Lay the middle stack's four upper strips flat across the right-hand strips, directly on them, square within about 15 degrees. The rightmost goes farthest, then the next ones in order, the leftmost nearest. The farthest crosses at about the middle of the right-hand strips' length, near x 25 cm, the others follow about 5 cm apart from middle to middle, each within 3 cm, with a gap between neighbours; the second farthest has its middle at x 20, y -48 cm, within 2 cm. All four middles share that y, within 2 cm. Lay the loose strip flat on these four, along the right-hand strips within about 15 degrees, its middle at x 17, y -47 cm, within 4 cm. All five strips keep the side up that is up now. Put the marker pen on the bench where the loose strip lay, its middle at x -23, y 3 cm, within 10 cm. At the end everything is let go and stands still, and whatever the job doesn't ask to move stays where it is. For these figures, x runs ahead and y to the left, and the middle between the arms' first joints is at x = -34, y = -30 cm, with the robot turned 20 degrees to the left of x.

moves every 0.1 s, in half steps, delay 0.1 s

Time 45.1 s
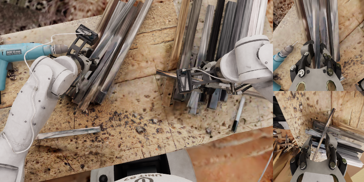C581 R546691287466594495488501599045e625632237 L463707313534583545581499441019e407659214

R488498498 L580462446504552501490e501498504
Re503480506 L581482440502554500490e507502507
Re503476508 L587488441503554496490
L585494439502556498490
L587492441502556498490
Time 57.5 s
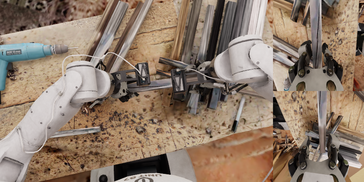C581 R544691287466594495487500599059e625628240 L500704283556582507513500401033e410657221

Re501490504 L513494494
Re501490504 L504494503
L502494502
L502494502
L502494502
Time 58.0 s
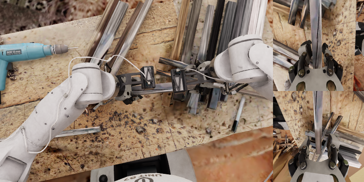C581 R544691287466594495487500599059e625627240 L502704282556582506512500401033e412657222

L502494502
L502494502
L502494502
L502496502
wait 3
R482514498
R467530493
R457548488
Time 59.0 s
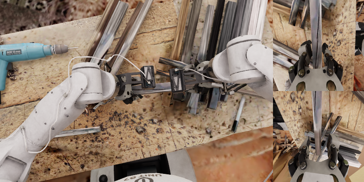C581 R541693287466594497487499599059e623628241 L502703282556582507512500401033e412657222

R461558489498500502500
R473550490
R487538492
R494520497498502500460
R498508498498502500460
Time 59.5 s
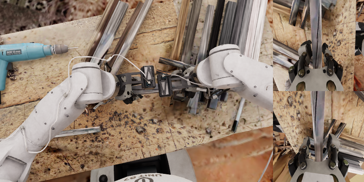C581 R536703286466594496488500599047e620633244 L502703282557582507512500401033e412657222

R498502500498500500460
R500502500498500500468
R500502500500500500468
R500502500500500500468
L500500500500500500525
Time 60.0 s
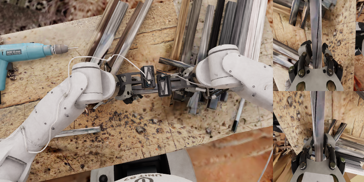C581 R536703286466594496488500599033e619634244 L502703282556582507512500401033e412657222

L500500500500500500525
L500500498500500500522
L498504498500500500506
L496504497
L496506497
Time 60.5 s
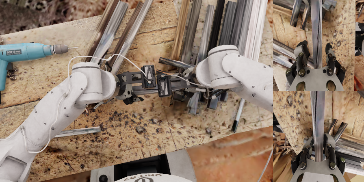C581 R536704286466594496488500599033e619634244 L503702283557582507512501401056e411657222

L496506497
L490484497
L484464496
R515498506 L468452528500492502500
R531500512 L458454555500486502500e478462525
R571502528500506498490 L458482575502468502495e488476517
